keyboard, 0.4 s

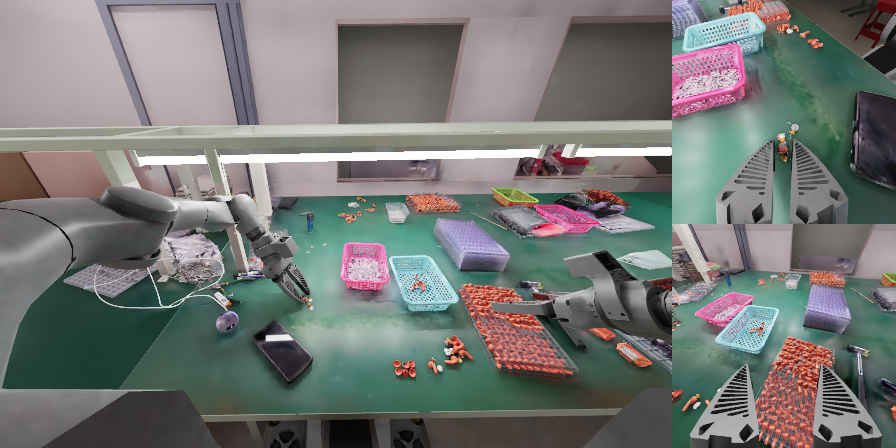R 444 438 409, -19 68 71, 97 0 26, 118. L -112 550 544, 51 85 -16, -37 5 -93, 30. Base. Camera 570, -1 47 88, 100 1 0

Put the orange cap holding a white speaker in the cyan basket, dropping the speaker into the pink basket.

L> d1 r1 w3 x25
